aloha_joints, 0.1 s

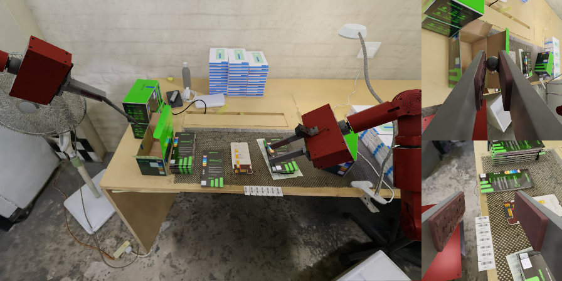R joints 148 -72 -97 -80 74 110 -45, 488 -178 180, 13 75 -65, 98 -18 0, 47. L joints -149 -58 113 -95 -76 91 -47, 603 319 299, 39 -63 -67, -4 -74 67, 11. Torso joints 569. Base. Head 0 45. Camera 111 1 609, 71 0 -71, 0 -100 -1
[-2.602, -1.012, 1.980, -1.653, -1.325, 1.584, -0.823, 0.12, 2.585, -1.259, -1.685, -1.398, 1.288, 1.915, -0.780, 0.50, 0.569, 0.000, 0.000, 0.000, 0.000, 0.785]

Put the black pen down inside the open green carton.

[-2.570, -1.020, 2.024, -1.709, -1.257, 1.573, -0.840, 0.00, 2.584, -1.259, -1.684, -1.398, 1.288, 1.915, -0.781, 0.92, 0.569, 0.000, 0.000, 0.000, 0.000, 0.784]
